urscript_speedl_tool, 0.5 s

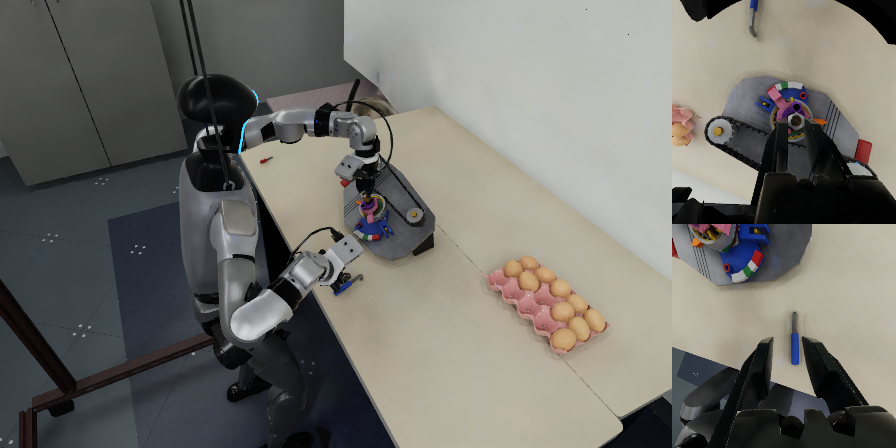R 15 794 710, 41 70 58, 61 26 -75, 30. L 71 716 903, 2 98 -18, -72 14 67, 17. Camera 863, 0 67 74, 100 0 0

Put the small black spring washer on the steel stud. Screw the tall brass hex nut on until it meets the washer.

speedl(in_tool([0.000, 0.000, 0.000, 0.00, 0.00, 0.00]), a=5) # right
rq_move(159) # right
speedl(in_tool([-0.003, 0.001, 0.006, 0.00, 0.00, 0.00]), a=5) # left
rq_move(255) # left
